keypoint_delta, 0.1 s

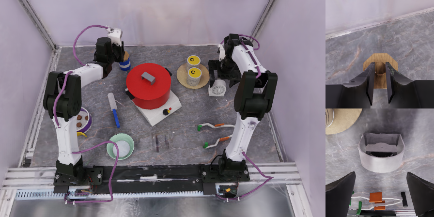R 293 806 565, -2 99 16, 100 2 -2, 87. L -205 781 744, 23 35 91, 97 1 -25, 19. Camera 903, 1 88 47, 100 -1 0

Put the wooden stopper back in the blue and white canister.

R500500500495500500504500500 L500506501481500505519501495
